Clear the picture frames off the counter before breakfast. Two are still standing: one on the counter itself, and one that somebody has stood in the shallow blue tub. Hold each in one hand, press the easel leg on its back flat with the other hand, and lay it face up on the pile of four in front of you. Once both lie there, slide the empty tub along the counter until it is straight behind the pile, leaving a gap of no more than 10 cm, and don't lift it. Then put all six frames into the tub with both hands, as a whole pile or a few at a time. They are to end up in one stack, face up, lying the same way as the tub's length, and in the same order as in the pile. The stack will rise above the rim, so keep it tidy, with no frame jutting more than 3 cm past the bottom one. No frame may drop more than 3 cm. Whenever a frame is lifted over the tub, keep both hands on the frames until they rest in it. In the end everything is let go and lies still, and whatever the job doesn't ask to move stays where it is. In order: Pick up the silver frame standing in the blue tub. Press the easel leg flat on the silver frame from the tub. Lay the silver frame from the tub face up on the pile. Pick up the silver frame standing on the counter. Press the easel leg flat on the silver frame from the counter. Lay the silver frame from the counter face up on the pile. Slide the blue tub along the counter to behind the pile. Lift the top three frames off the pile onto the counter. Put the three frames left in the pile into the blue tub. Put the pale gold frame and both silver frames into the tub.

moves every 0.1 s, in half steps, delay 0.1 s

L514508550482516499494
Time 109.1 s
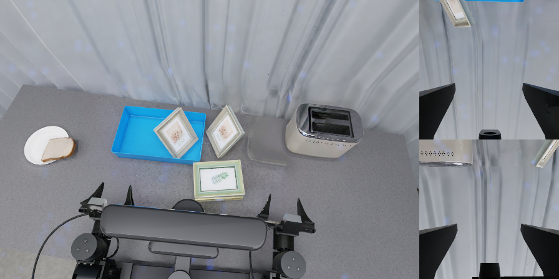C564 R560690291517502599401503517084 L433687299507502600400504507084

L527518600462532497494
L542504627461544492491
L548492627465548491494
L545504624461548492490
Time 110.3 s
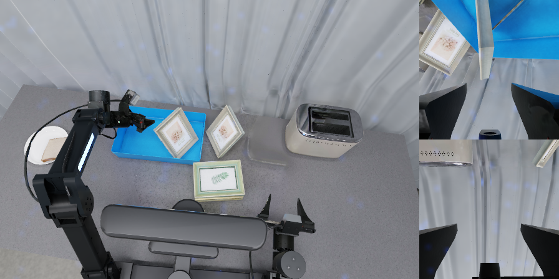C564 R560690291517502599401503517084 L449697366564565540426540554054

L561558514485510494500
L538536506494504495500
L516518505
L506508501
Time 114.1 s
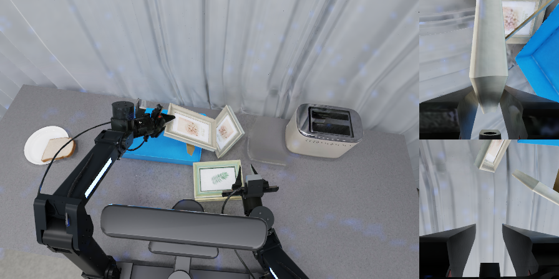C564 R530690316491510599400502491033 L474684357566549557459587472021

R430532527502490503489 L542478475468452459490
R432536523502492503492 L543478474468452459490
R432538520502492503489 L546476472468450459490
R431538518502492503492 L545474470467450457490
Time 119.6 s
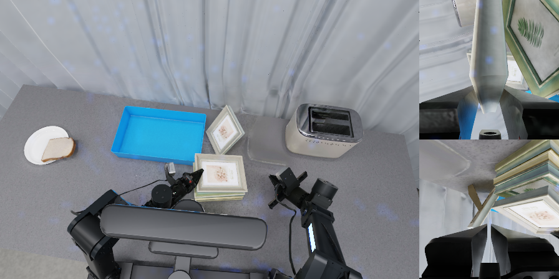C564 R559711312450553569422508438005 L498711319565524572471596494021

hold
R449510506487486493500 L500512500
R398518515474472482500 L501522502500502500490
R374528517466466476500 L501524502
R379536513465468474500 L500518503
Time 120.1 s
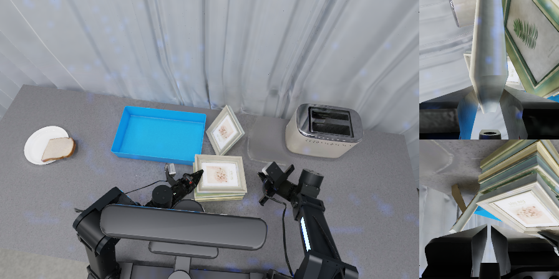C564 R546711314445561557432507427005 L498714319565524572471595494021

R407552511471478479500 L500514500498502501514
R435564510478486484500 L497518500494502505512
R469574509485496491500 L497528500489502511510
R486570511495502496500 L494540499485500514500
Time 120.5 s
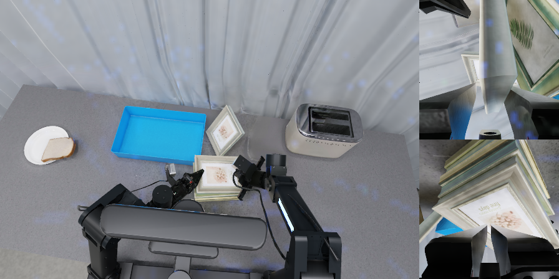C564 R529720316445575537446501416005 L498715320565525572471595494031

R499562508 L495544496484500515500
R502554506 L493546498484500515500
R505534504 L489534496489502511500
R508528497495504494500 L489516496496502505500
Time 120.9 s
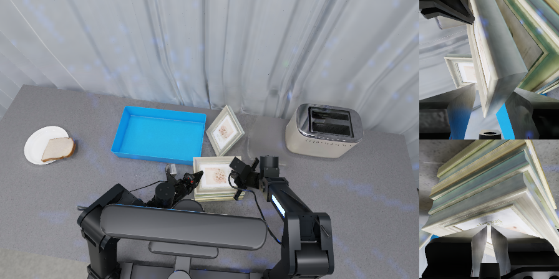C564 R527728318443573538446501416005 L497721320562535570464592486032

R511526491493506491500 L481506495
R514526492493506491500 L470502498
R515526491493506491500 L462502499
R514524492494506492500 L457500500
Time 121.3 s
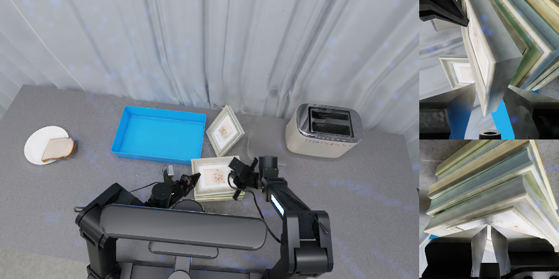C564 R526728319443573538447502415005 L494723318563537568463592485032

R514524492492506493500 L452500497
R514522492492504493500 L448500495
R509514493494504495500 L468504494
R508514494495504496500 L487510493495504504500
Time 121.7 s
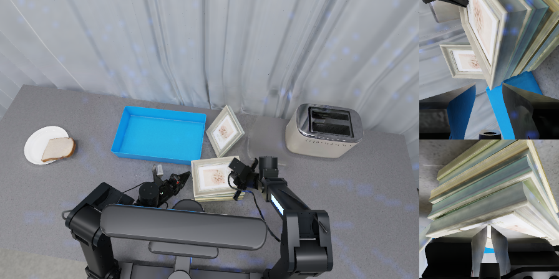C564 R527729318444574538446502416005 L484721319562535570464592487032

R508514494496504495500 L499512493495504504500
R508514494496504495500 L498514494495502504500
R508514494495502494500 L497516492494500505500
R508514494494502495500 L497514492492500503500
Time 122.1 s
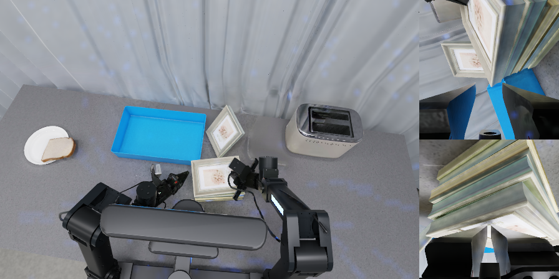C564 R527729318444573538446502416005 L484721319563534570463592488032

R508514494494502495500 L498512494
R508514494496504495500 L499506498
R508514494496504495500
R508514494496502495500
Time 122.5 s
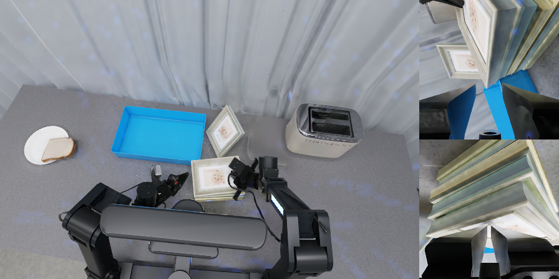C564 R527729318444574538446502416005 L484722319563537569462591485032

R508514494494502495500
R508514494494502495500
R508514494496504495500
R508514494496504495500
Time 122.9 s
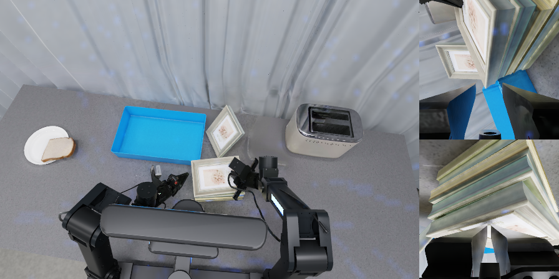C564 R527729318444574538446501416005 L483723319562537569462591485032

R508514494496502495500
R508514494495502494500
R508514494494502495500
R518468494494504495500 L495450504509502505500
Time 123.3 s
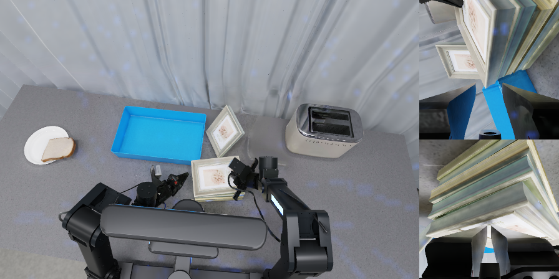C564 R527729318444574538446502416005 L483723319562537569462591485032

R525424493493506498500 L489402509520504513500
R530400522489518511518 L497412512537508525500
R529404554484528522518 L507462512544510537500
R530422565475538530527 L514490515549510543493
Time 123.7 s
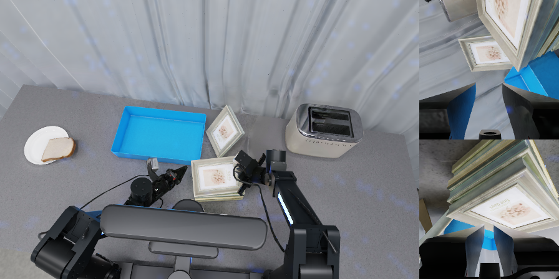C564 R533717321447576538439497421017 L483708320562531572455589501032

R529430571474540532518 L516480521557510542493
R528438582473542534521 L517476522562510541492
R525444592473542534512 L517476522562510541500
R521460600476540531508 L518474524561510539494
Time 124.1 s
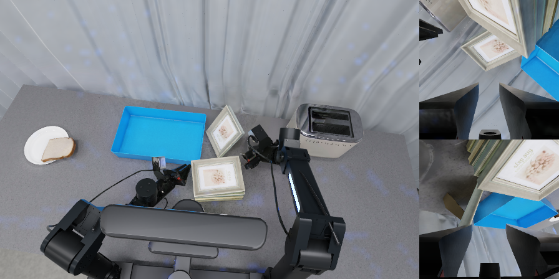C564 R538705336446573541423475442047 L486707323561523576435570531024

R517472603478536530500 L518474524561510539500
R500494591483528523500 L519474521559510540495
R486510577489520519500 L519476518560510542500
R470524556494510512500 L519476518559510540495
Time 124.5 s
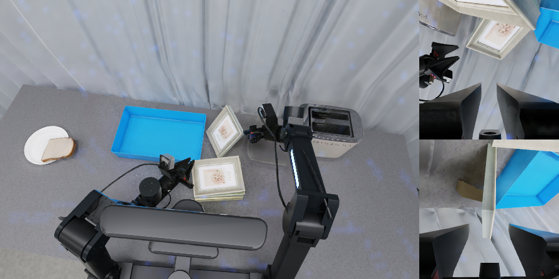C564 R540702354445571543417457464052 L489703327562510578425537555018

R461530545501504507500 L521478517559510540500
R475516527 L515484509540508525500
R489500516 L507492502520504513500
R501490512 L502498499505502504500
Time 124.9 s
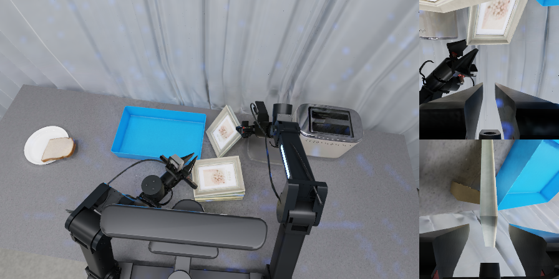C564 R535708359443571542418453468052 L492701330565500576424504565014

R502490509
R502490509
R502492509
R501492507
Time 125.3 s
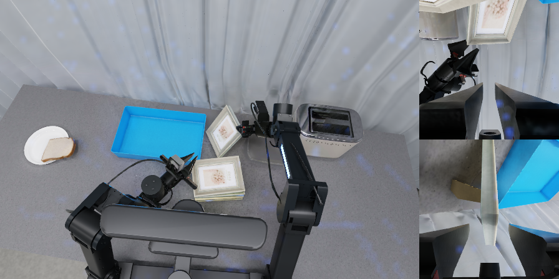C564 R535708360444570543418453468052 L492701330565500576424503565014

R498496504
R497498502
hold
hold
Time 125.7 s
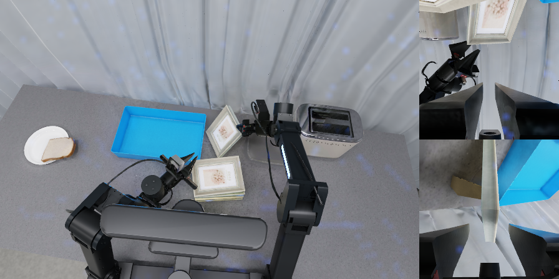C564 R535707361443570544418454467052 L492701330566500576425503566014

hold
hold
R489512509
R476526518
R467536523
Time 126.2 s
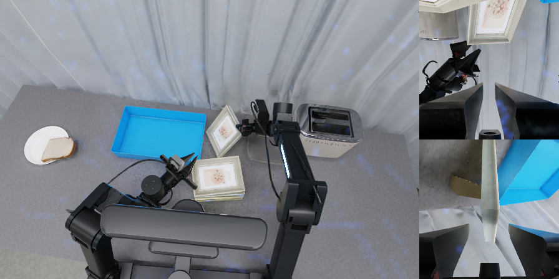C564 R534708362443569544418453467052 L492701330566500575425503566014

R468538524
R485520517500502497460
R499508508500502497460
R505500504500502497462
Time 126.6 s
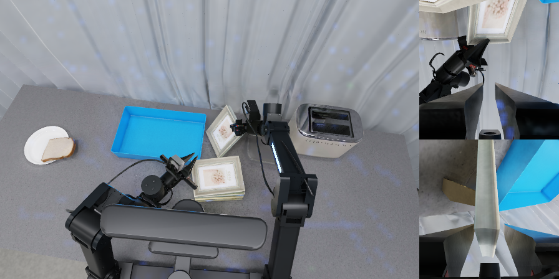C564 R528714365442569543418453467030 L492701330566500575425503566014

R504500502500502497480
R503500500502500499480
R503500500502500499480
R513454500
R522410498
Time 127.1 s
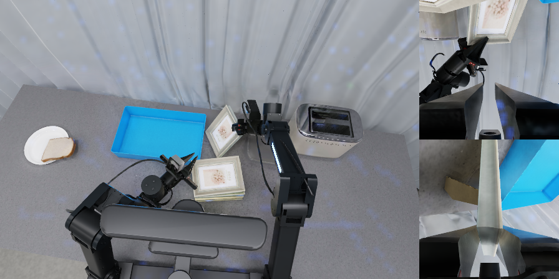C564 R529713365443570543418453467021 L492701330566500575425503566014

R522376496
R519364493
R512378483492502516490
R509394473480508530490
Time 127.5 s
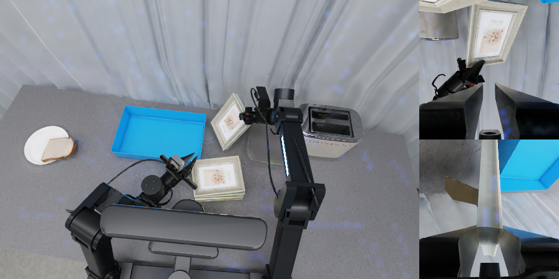C564 R534693366445570545417454468021 L492701330566500575425503566014

R500436467469514549490
R492472463462518559490
R483490462461518563490
R482482466466520564490
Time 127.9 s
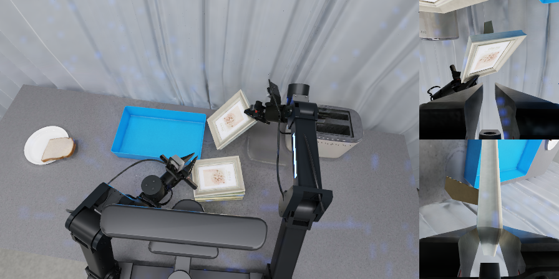C564 R535683361432562540430430489021 L492701330566500575425503566014

R477478467469520564490
R476480466469520564490
R473482462471520563490
R472482461471520563490
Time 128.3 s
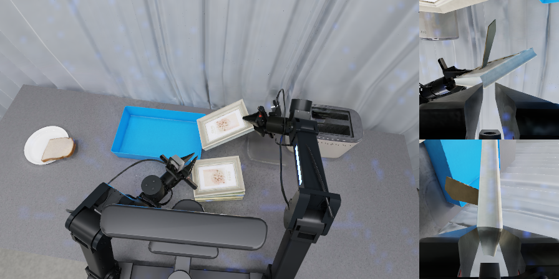C564 R532683355419543540460410518021 L492701330566500575425503566014

R468480459472520565490
R466480456472520565490
R462478454471520563490
R458474452472518562490
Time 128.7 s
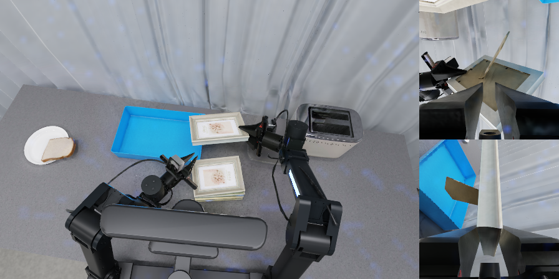C564 R528684347415521548501409542021 L492701330566500575425503566014

R472472471485512539490
R490472490496506518490
R501478502504504505490
R502488499
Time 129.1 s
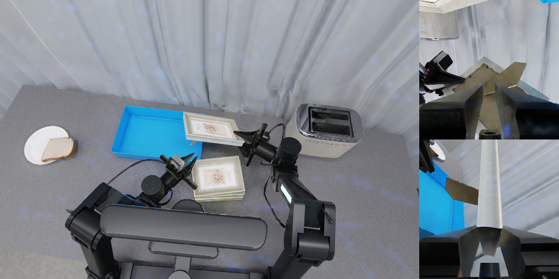C564 R524682343415508552523417550021 L492701330566500575425503566014

R502492499
R502492499
R500492500
R500494500
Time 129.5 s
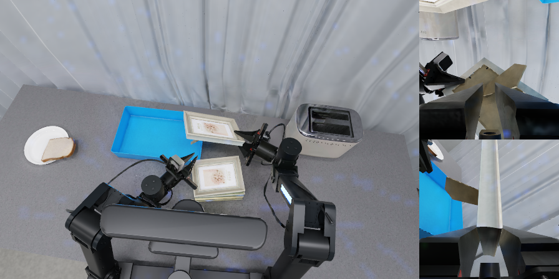C564 R524681343415507552523416549021 L492701330566500575425503566014

hold
hold
hold
L518502524
L535504546
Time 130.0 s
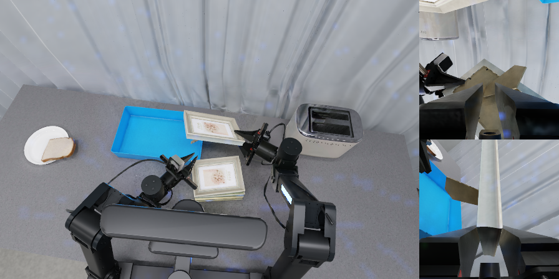C564 R524681343415507553523416549021 L493700331566500575425503566014

L529504551
L516504543
L489492541
L469482542
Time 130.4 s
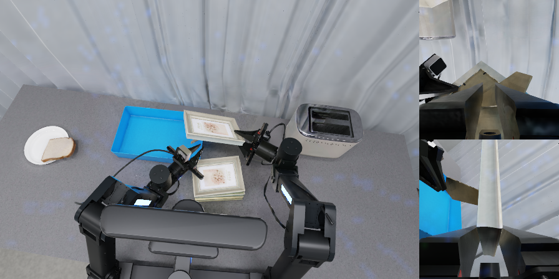C564 R524681343415507553523416549021 L497700340566499575425502566014

L461466545
L468454547
L480448546
L490446543
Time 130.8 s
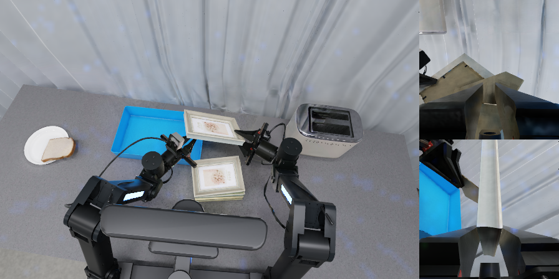C564 R524680343415507553524416549021 L491693348566499575425503566014

L498452534
L502460526
L503478513
L499490506
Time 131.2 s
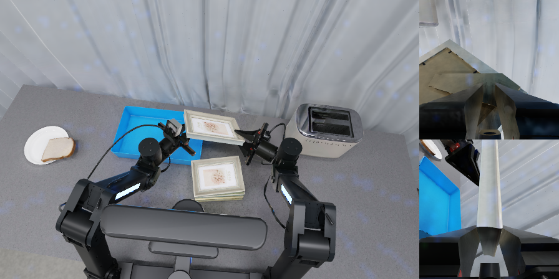C564 R524680343415507553524416549021 L491686355566500575425503566014

L471518492
L444538480
L433550446494506512500
L438546419487514523500
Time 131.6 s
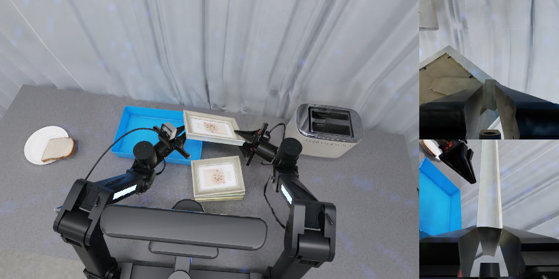C564 R524680343415507552523416549021 L484691352566503575425503566014

R506516472515498483490 L451540391478522534495
R510534444528498468490 L456544377472526542495
R514542426540496457490 L457552369467528546500
R514542426546496455490 L453560364463528547500
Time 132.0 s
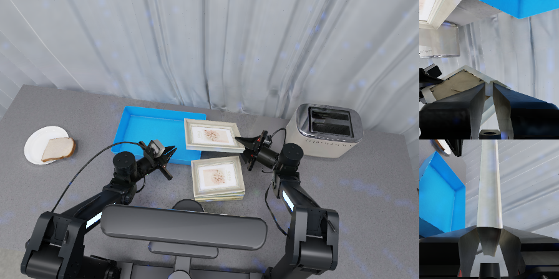C564 R525685336416512553513410541021 L473697332571526565433497574008

R514540426546494455490 L472544411475518530500
R514542426546494455490 L490524457487510513500
R512544430544494456490 L500506490497504502500
R513550435543494457490 L502496496
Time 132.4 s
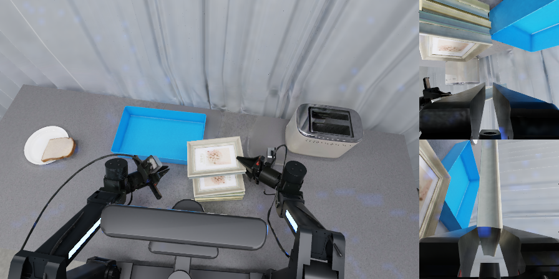C564 R526693320418520554486402516021 L468703318571546554441497580008

R509554460530498470490 L503496498
R507558482518498484490 L502496499
R503534498509500493490
R503508500508500497490
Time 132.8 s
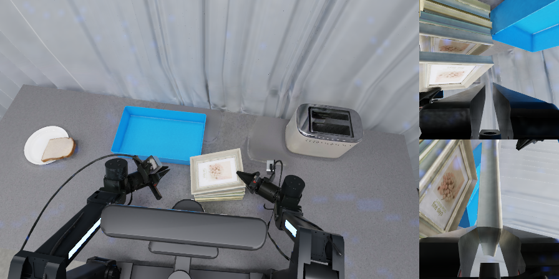C564 R527704313421526556471404502021 L468703318571546553441497581008

R501494502506500498490
hold
hold
hold
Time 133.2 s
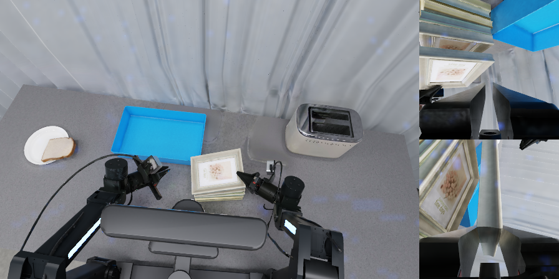C564 R528705313421525556470405500021 L468703318571546553441497581008

hold
R501510502 L552508498491508515500
R502522503 L604518498482514526500
R501526502 L626528496476516534500
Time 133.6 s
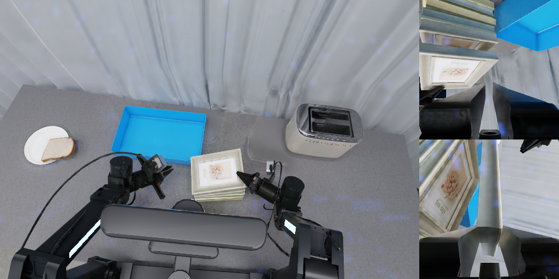C564 R528706313421525556469405499021 L475702318571550549445496584008

R501520502 L620536495473512536500
R503518500499500496514 L592552497478506530500
R504518499497500492512 L566568500483504521500
R506526501493500491510 L534578504490500513500
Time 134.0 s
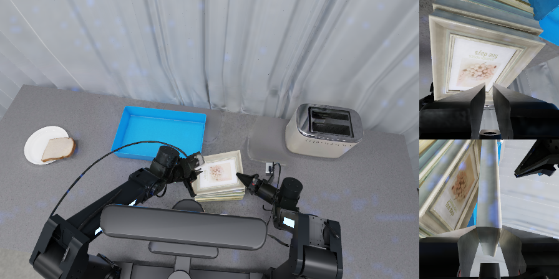C564 R528709313421526556468405500026 L497708318565568533456498590008

R507532502490502487500 L517572509496496505500
R507538502489502486500 L509560508
R504542502488502484500 L502552506
R507528499491500489500 L499530506
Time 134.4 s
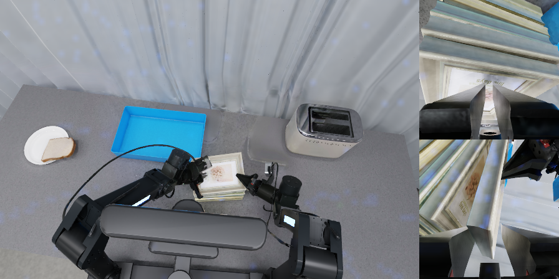C564 R529714313424534555461408504032 L501719319563571532456500590008

R509512498495498496500 L494526499
R517502499 L491524495495498506500
R528502501 L491524495496496508500
R537502502 L488524494496496508500
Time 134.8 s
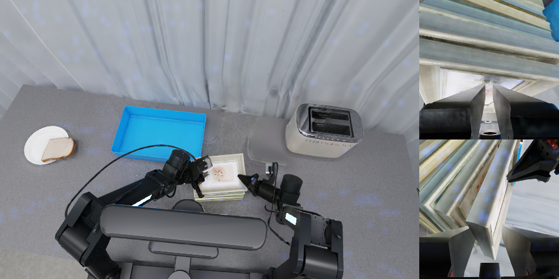C564 R531716314425538554459409507032 L502720320565569533456499590008

R538502501 L488524494496496508500
R543502500 L489520496495498506500
R547502499 L491516495495498506500
R529508495 L495510496
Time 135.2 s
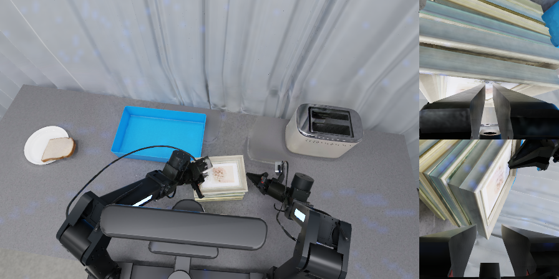C564 R540716315425538555458409505032 L501721320564570533455499589008

R507508492 L495510496
R498506494 L495510496
R499506496 L495510496
R499506496 L495510496
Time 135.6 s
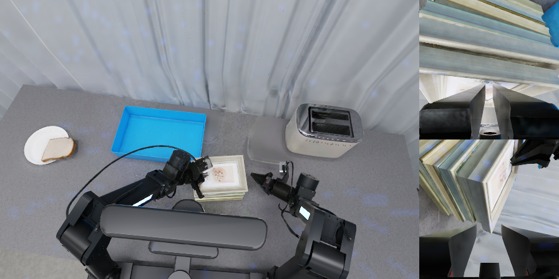C564 R543716315425538554458409505032 L501721320564570533455499589008

R499506496 L495510496
R499506498 L495510496
L495510496
L495510496
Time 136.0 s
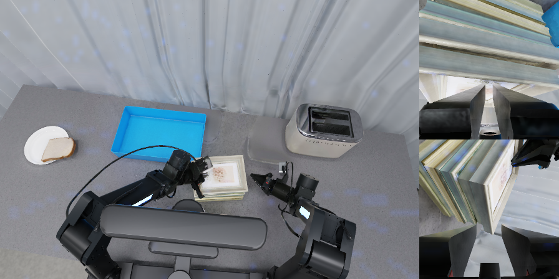C564 R542717314425538554459409507032 L501721320564570533455499589008

L495510496
L495510496
R507470545499502476500 L478468494505502506500
R514442590498502451500 L463426491513506507500
R492444607497504434500 L460428498531516511511
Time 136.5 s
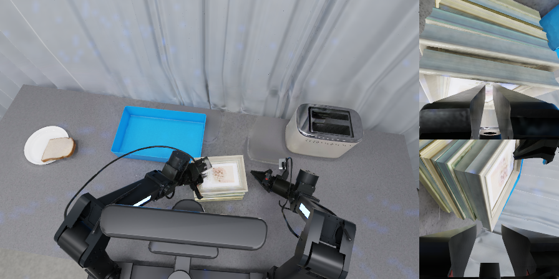C564 R543713320428544554451413507032 L498720318560573532455498589008

R470474592493506432500 L470446513550524509511
R428514571490506435500 L467476516555526513518
R406534562493508435500 L472472522560528512512
R391548552492510438504 L477466526563530512518
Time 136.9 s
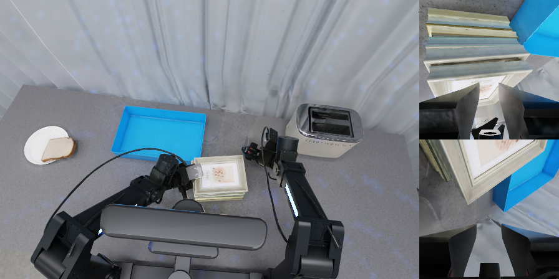C564 R532709338452570553420440506032 L489716318557571542467472590025

R392546553495512438500 L476468524563530512512
R395542554496512440505 L476468524563530512517
R395544551496512440500 L476466524563530512512
R412548550496512445500 L477464523564532511518
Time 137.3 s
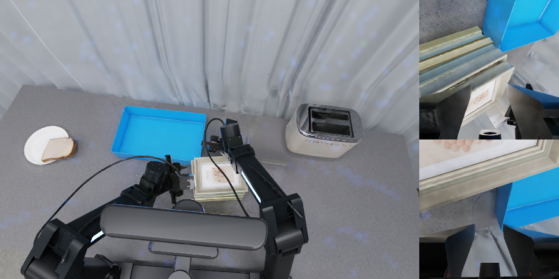C564 R508717348482584551403475507037 L481715320557562554488442580047

R428554548496510450500 L477464520564532511512
R471562545498510468500 L479462519564534511517
R502568539499508483500 L479462519563534512512
R514542525499508493500 L493464513545524506507
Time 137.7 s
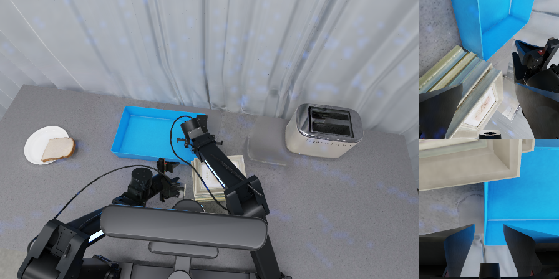C564 R494728356504587550400500508038 L474715322560550562508419557068

R515514516502506496500 L506468508524514499500
R507498509503504498500 L514470505514508495500
R502500503 L512476503508506494500
L511476504508506494500
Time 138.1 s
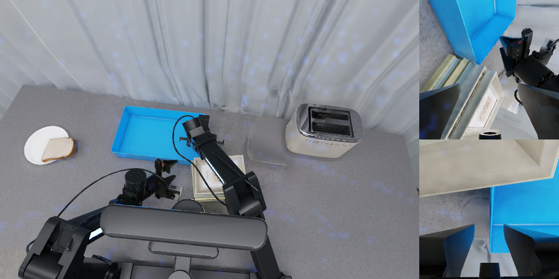C564 R496732359506587549401501511038 L472713324562545564514413547072

L511478504508506494500
L508480504506504495500
L505486504
L503492500
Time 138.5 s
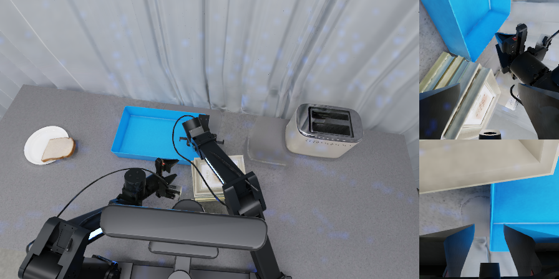C564 R496732359507586550401502511038 L473711324565542564513411545072

L500498500
hold
hold
hold
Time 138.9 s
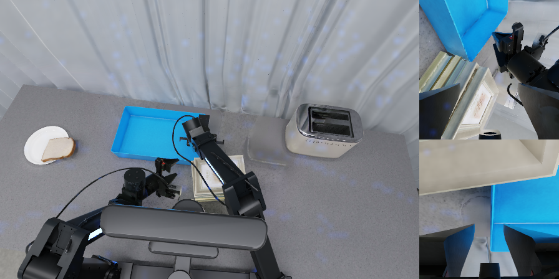C564 R496732359508586550401502512038 L474710324565541564512411544072

hold
R500514510
R502528519
R504538525
R505534529
R502516522
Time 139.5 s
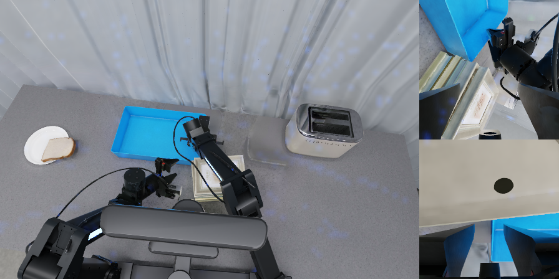C564 R497738362508587549401502513038 L474711324565541564512411544072

R500502510
R496494505501498502462
R498494504501498502462
R498494504501498502476
